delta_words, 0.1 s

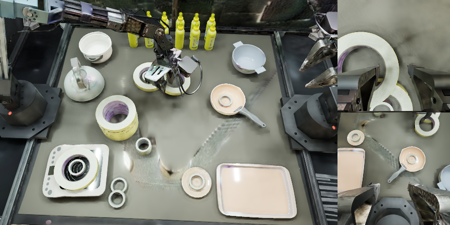R 340 462 351, -51 86 0, 0 0 100, 43. L 6 687 474, 17 96 -20, -53 -8 -85, 41. Camera 730, 1 88 48, 100 -2 0

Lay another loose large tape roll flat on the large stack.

R right 0 tipaway 0 open 1 L down 11 away 3 ccw 1 open 1
